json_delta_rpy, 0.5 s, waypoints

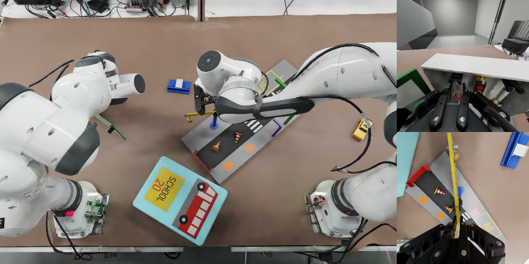R 328 -92 172, 2 -25 -97, 100 8 0, 9. L 441 532 119, 17 85 -50, 98 -20 -1, 24. Camera -80 21 1045, 34 1 -94, 0 -100 -1

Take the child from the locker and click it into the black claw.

{"right": {"position": {"x": -0.8, "y": -0.1, "z": -0.4}, "rotation": {"roll": -0.1, "pitch": 0.0, "yaw": -0.6}, "grip": 0.00}, "left": {"position": {"x": -0.1, "y": -2.0, "z": 0.2}, "rotation": {"roll": -0.3, "pitch": -0.2, "yaw": 0.1}, "grip": 0.00}}
